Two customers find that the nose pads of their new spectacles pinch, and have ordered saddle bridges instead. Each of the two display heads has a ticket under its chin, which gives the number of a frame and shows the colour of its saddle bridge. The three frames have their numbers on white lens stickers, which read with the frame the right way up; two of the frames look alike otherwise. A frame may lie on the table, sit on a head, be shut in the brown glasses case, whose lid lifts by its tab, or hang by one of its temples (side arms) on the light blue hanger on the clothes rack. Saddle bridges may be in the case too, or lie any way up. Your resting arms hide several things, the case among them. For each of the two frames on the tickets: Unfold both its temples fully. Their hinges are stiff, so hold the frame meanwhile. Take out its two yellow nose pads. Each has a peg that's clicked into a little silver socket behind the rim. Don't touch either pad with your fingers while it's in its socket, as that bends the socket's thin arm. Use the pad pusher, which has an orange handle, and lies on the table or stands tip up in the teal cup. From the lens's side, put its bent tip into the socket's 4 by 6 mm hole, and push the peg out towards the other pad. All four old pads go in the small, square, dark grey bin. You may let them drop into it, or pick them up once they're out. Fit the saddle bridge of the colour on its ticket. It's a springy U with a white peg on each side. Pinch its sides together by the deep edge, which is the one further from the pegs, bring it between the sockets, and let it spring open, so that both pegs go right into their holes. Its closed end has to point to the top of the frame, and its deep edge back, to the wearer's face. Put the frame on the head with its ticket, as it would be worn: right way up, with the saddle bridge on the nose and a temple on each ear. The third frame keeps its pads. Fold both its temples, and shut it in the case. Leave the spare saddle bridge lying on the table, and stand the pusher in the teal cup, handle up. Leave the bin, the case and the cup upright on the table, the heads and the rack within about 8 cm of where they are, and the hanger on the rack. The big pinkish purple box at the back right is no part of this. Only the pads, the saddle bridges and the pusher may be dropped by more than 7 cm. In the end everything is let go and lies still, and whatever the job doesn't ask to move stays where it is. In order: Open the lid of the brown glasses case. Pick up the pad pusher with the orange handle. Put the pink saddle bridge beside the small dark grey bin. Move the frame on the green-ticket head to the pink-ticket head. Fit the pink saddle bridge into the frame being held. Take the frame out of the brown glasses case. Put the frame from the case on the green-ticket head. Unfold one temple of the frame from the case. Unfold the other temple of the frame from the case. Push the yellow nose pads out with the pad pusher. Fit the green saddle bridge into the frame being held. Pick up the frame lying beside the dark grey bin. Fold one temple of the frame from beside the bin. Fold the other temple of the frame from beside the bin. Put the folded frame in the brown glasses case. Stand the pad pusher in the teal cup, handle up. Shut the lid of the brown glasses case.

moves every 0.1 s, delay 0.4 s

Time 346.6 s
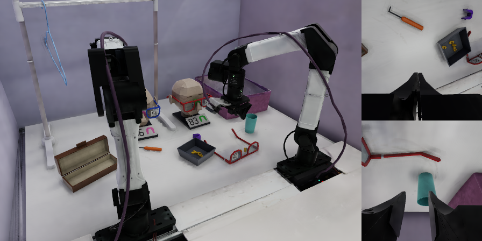C529 R558627477502600503444498582030 L461602451519585549587462531000

R521507468493500498500
R518506471494500498500
R517506474494500497500
R516505476494500497500
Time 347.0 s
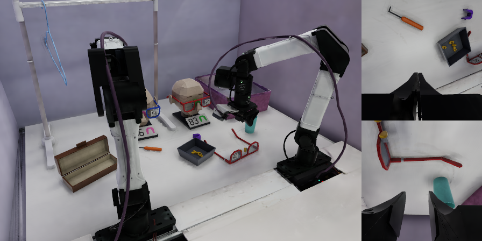C529 R562629470502600501442500582030 L461602451519585549587462531000

R516505477494501497500
R517505477494501497500
R517504477494500497500
R515504479494500497500
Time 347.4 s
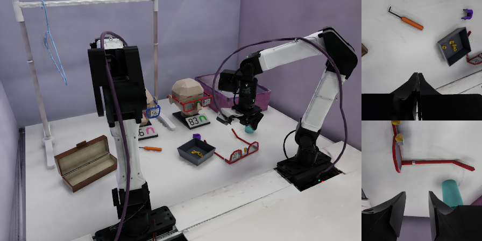C529 R564630466502600500442501581030 L461602451519585549587462531000

R514503481494500497500
R513503483495501497500
R513502484495500497500
R513502484495500497500
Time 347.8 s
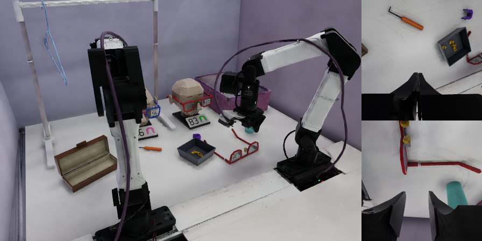C529 R565631464502600500442501581030 L461602451519585549587462531000

R513502485495500497500
R512502487495500497500
R509501491496500498500
R507500494497500498500
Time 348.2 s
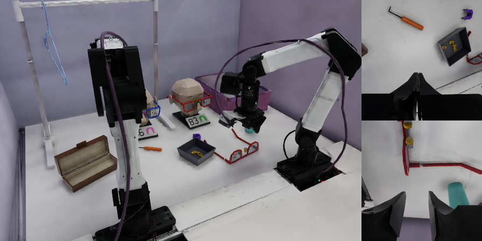C529 R566631463502600499442502581030 L461602451519585549587462531000

R504500497
R502500499
hold
hold
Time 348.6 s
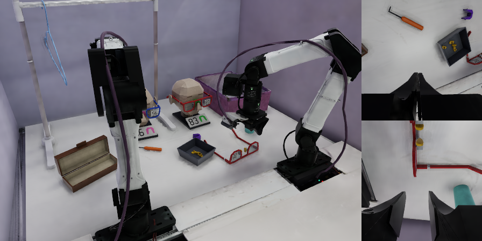C529 R568632460502600496442505581030 L461602451519585549587462531000

hold
R497508499501501500500
R495515498
R494521497
